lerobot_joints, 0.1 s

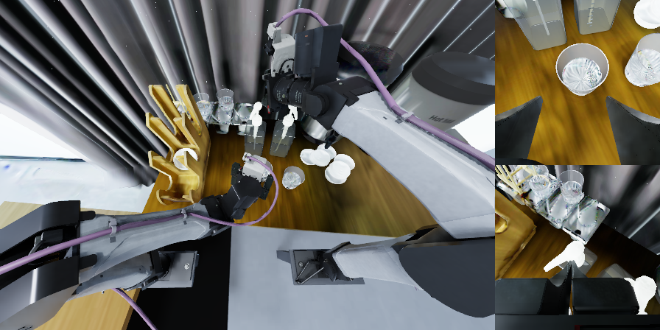R joints 22 95 92 -20 -7 -3, 453 -68 310, 79 46 -40, 50 -86 0, 0. L joints -60 94 41 27 -33 -14, 283 -40 104, 85 -37 -37, -41 -91 -2, 86. Camera 54 -10 586, 51 -1 -86, -1 -100 0
{"right_j1.pos": 22.2, "right_j2.pos": 94.8, "right_j3.pos": 91.7, "right_j4.pos": -20.5, "right_j5.pos": -7.5, "right_j6.pos": -3.2, "right_grip.pos": 0, "left_j1.pos": -59.7, "left_j2.pos": 93.6, "left_j3.pos": 40.7, "left_j4.pos": 26.5, "left_j5.pos": -33.2, "left_j6.pos": -14.0, "left_grip.pos": 99}

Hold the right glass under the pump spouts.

{"right_j1.pos": 22.2, "right_j2.pos": 94.8, "right_j3.pos": 91.7, "right_j4.pos": -20.5, "right_j5.pos": -7.5, "right_j6.pos": -3.2, "right_grip.pos": 0, "left_j1.pos": -59.4, "left_j2.pos": 94.2, "left_j3.pos": 42.4, "left_j4.pos": 26.9, "left_j5.pos": -31.5, "left_j6.pos": -13.2, "left_grip.pos": 100}
